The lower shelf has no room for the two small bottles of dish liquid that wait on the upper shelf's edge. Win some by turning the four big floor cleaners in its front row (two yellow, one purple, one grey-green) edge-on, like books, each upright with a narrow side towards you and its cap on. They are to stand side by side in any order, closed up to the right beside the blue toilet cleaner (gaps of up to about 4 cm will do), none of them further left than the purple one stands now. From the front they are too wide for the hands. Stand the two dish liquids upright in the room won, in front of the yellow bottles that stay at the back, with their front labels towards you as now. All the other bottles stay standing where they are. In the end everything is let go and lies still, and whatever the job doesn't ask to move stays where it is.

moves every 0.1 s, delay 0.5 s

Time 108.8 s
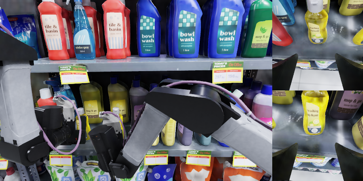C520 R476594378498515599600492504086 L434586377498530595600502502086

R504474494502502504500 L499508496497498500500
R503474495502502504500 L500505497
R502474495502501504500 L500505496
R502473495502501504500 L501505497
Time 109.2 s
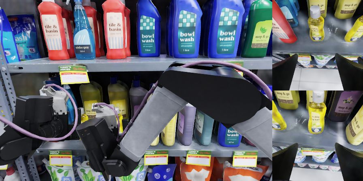C520 R475583369498514599600493503086 L435574368498529596600502501086

R502473495502501504500 L501505497
R501472496503501504500 L501505496
R501472496503501504500 L501505496
R501472496502501504500 L501505497
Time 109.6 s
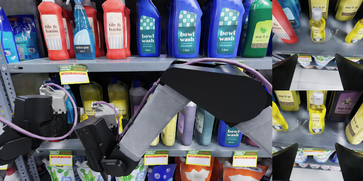C520 R475582368498513599600494502086 L434574368497529596600502503086

R502473495502501503500 L501505496
R501473495502501503500 L501505497
R501472496502501503500 L501505497
R501472496502501504500 L501505496
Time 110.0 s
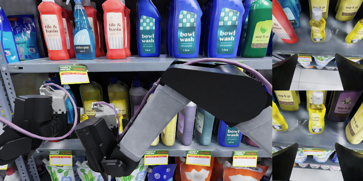C520 R475582368498513599600494502086 L434574368497529596600502503086

R501472496503501504500 L501505496
R501472496503501504500 L501505497
R501472496502501504500 L501505496
R501473495502501503500 L501505496
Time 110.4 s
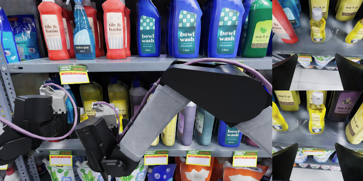C520 R475582368498513599600494502086 L434574368497529596600502503086

R501473495502501503500 L501505497
R501472496502501504500 L501505497
R501472496502501504500 L501505496
R501472496502501504500 L501505496
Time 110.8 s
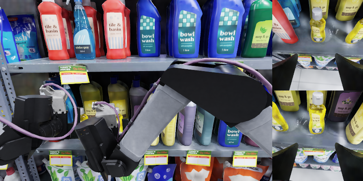C520 R475582368498513599600494502086 L434574368497529596600502503086

R501472496503501504500 L501505497
R501472496503501504500 L501505497
R500474496502501503500 L501505496
R499475496502501503500 L501505496
R499474496502501503500 L501505497
R498474496502500504500 L501505497
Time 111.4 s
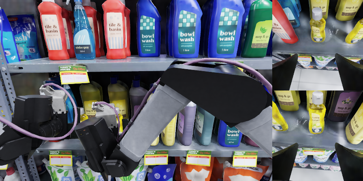C520 R475582368499513599600494502086 L434574368497529596600502503086

R498474496502500504500 L501505497
R498474496502500504500 L501505497
R498475496502500504500 L501505496
R498476496502500504500 L501505497
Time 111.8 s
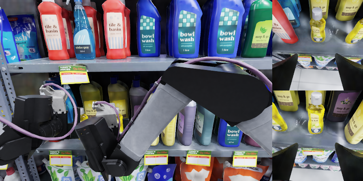C520 R476582368499513599600494502086 L434574368497529596600502503086

R498476496502500504500 L500503498
R498476496502500504500 L500503498
R498476496502500504500 L500503498
R498476496502500504500 L500503498
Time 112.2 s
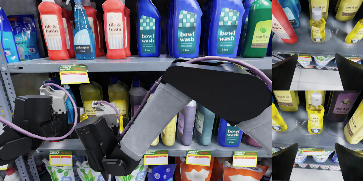C520 R476581368499513599600494501086 L434574368497529596600501503086

R498479496502500503500 L500503498
R498487496 L500503498
R499497497 L500503498
R500501498 L500503498
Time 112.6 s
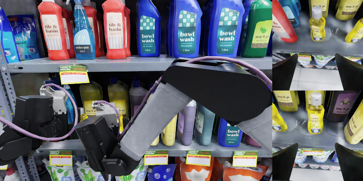C520 R476581368499513599600494501086 L434575368496529596600501503086

R500501498 L500502499
R500501498
R500501498
R500501498
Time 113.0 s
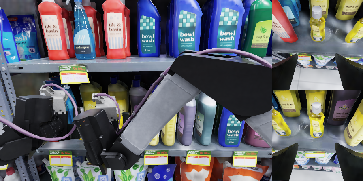C520 R475575367499511599600498501086 L434575368496530595600501504086

R500501498
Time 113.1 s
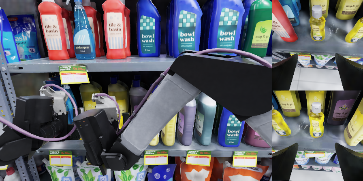C520 R475575367499511599600498501086 L434575367496530595600501504086

done
